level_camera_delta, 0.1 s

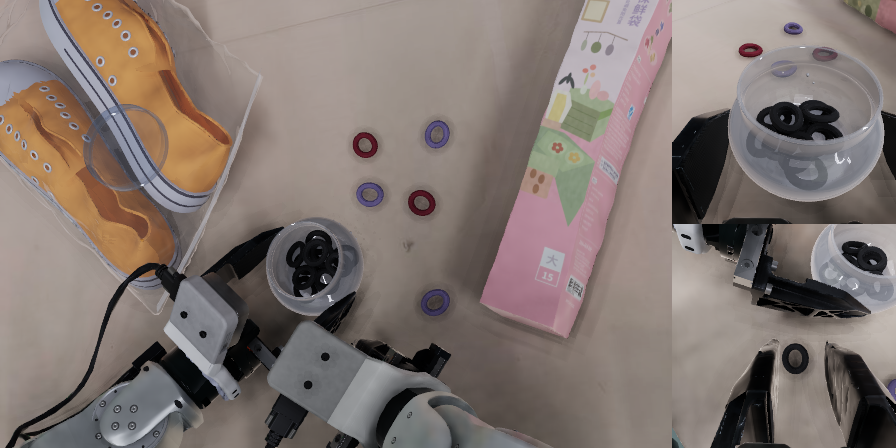R -208 673 58, -58 71 39, 56 0 83, 27. L -247 689 134, 66 31 68, 72 -1 -69, 75. Camera 713, -30 93 23, 95 31 0

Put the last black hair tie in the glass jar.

R500502499500500500499 L500500500500500500485
